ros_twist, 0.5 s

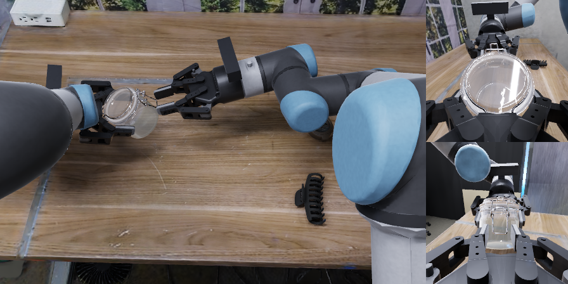R 572 238 159, -21 96 -18, 98 21 0, 33. L 556 311 137, 15 -96 -24, -99 -14 -5, 76. Camera -35 134 869, 58 1 -81, 1 -100 0

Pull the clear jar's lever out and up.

right_twist: {linear: {x: 0.001, y: 0.000, z: -0.001}, angular: {x: 0.00, y: 0.00, z: -0.01}}
right_gripper: {position: 0.010}
left_twist: {linear: {x: 0.000, y: 0.000, z: -0.001}, angular: {x: 0.00, y: 0.00, z: 0.00}}
left_gripper: {position: 0.060}
